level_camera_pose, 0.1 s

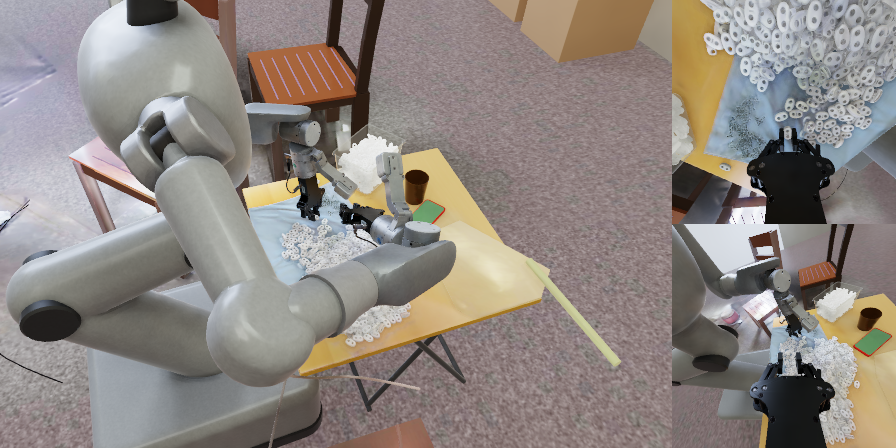R 32 791 811, -41 41 81, 90 29 32, 22. L -57 1026 1030, 11 99 -9, -56 -1 -83, 12. Camera 1052, 0 72 70, 100 0 0
R508698453459541581590529532022 L486757507511599491444499417012

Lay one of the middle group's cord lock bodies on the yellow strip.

R508698453459541581590529531023 L484752520512599492439500420006
